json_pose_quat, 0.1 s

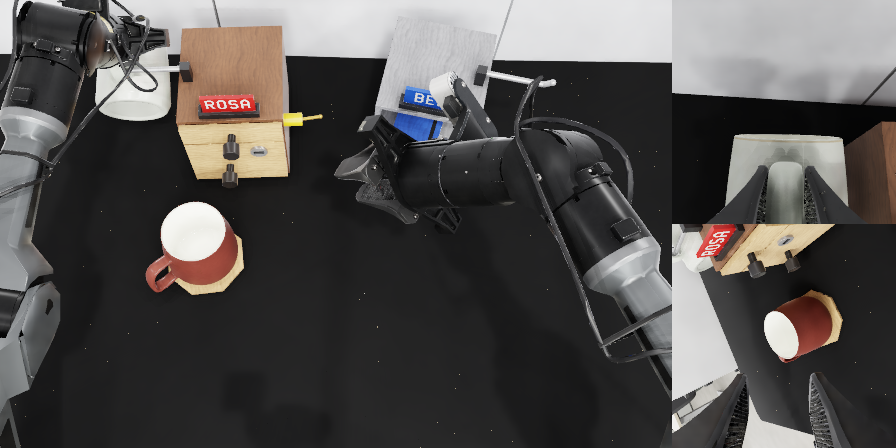R 347 -44 250, 31 66 -68, -38 -57 -73, 30. L 576 242 182, 61 4 -79, 5 -100 -1, 18. Camera 22 -14 884, 40 -1 -92, -2 -100 0
{"right": {"position": [0.347, -0.044, 0.250], "rotation": [0.393, -0.884, 0.243, -0.069], "gripper": 0.030}, "left": {"position": [0.576, 0.242, 0.182], "rotation": [0.012, -0.947, -0.024, -0.321], "gripper": 0.018}}

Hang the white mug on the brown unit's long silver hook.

{"right": {"position": [0.346, -0.043, 0.250]}, "left": {"position": [0.575, 0.235, 0.179], "rotation": [0.013, -0.948, -0.026, -0.316], "gripper": 0.000}}
